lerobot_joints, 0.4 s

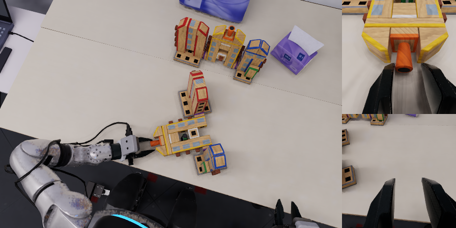R joints 27 -44 -49 -31 47 45 36, 236 -303 143, 87 24 -43, 25 -97 -2, 30. L joints -37 72 -95 -8 -52 -32 4, 240 101 16, 57 -70 -42, -78 -62 -1, 29. Camera 137 -22 857, 26 12 -96, 43 -90 0
{"right_j1.pos": 27.3, "right_j2.pos": -44.1, "right_j3.pos": -48.7, "right_j4.pos": -30.8, "right_j5.pos": 47.3, "right_j6.pos": 45.1, "right_j7.pos": 36.0, "right_grip.pos": 36, "left_j1.pos": -37.2, "left_j2.pos": 72.3, "left_j3.pos": -95.1, "left_j4.pos": -7.8, "left_j5.pos": -52.4, "left_j6.pos": -32.1, "left_j7.pos": 4.1, "left_grip.pos": 35}

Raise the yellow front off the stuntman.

{"right_j1.pos": 27.3, "right_j2.pos": -44.1, "right_j3.pos": -48.7, "right_j4.pos": -30.8, "right_j5.pos": 47.3, "right_j6.pos": 45.1, "right_j7.pos": 36.0, "right_grip.pos": 38, "left_j1.pos": -38.1, "left_j2.pos": 71.8, "left_j3.pos": -94.9, "left_j4.pos": -5.8, "left_j5.pos": -54.0, "left_j6.pos": -31.9, "left_j7.pos": 0.9, "left_grip.pos": 29}
